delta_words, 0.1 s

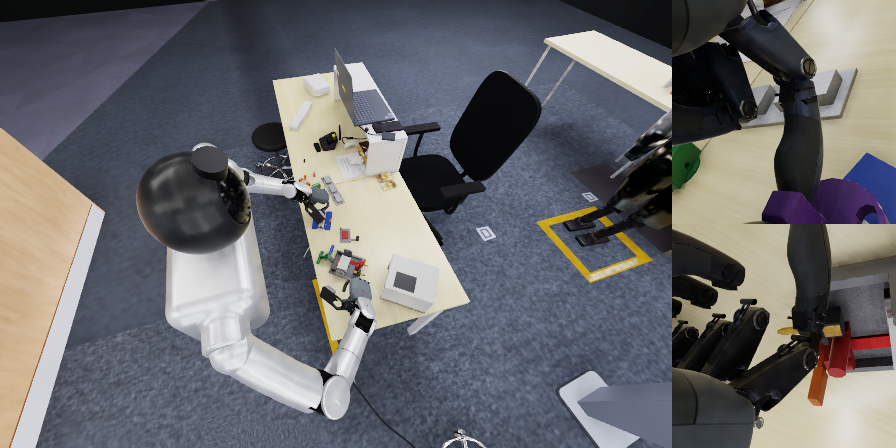R 34 1010 334, -34 94 2, 6 0 100, 38, tips 22 90 51, 6 152 132, -22 87 78, -43 102 82, -63 120 75. L -73 1016 753, -5 100 -5, -93 -6 -37, 9, tips 20 -61 64, 13 -124 130, -18 -101 59, -38 -117 63, -56 -130 67. Camera 1081, 0 83 56, 100 0 0

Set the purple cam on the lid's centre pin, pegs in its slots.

R right 0 tipaway 0 open 2t500500500l500500500 L right 2 down 3 near 3 tipaway 1 ccw 2 tipright 1 close 9t500500500i500500500
